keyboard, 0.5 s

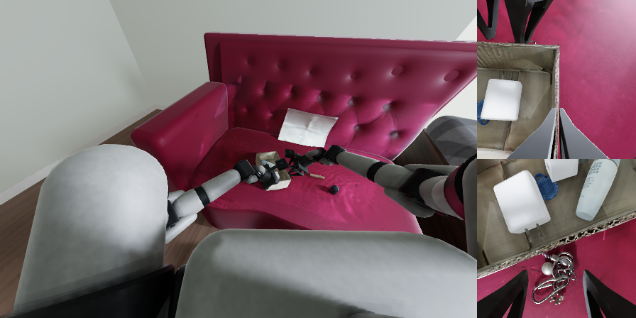R 271 592 481, -51 85 10, 20 1 98, 50. L 180 558 387, 69 71 16, 22 0 -98, 3. Base. Camera 634, 0 72 69, 100 0 0

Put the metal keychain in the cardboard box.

R> d1 f17 w1 L> x3
